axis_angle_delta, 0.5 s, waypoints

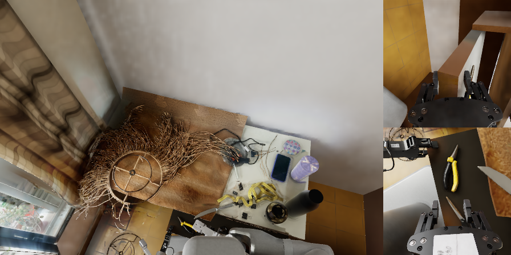R 184 11 15, 26 50 -82, 88 -47 0, 40. L 215 181 -146, 87 -26 -41, 40 -12 91, 39. Camera 53 44 1311, 49 1 -87, 0 -100 -1

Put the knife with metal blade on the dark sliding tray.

right position: 3.1 -6.2 3.9; rotation: -0.45 0.06 0.89 14.8; gripper: 3.3
left position: 0.0 0.0 0.0; rotation: -0.47 0.73 0.50 0.4; gripper: 0.0
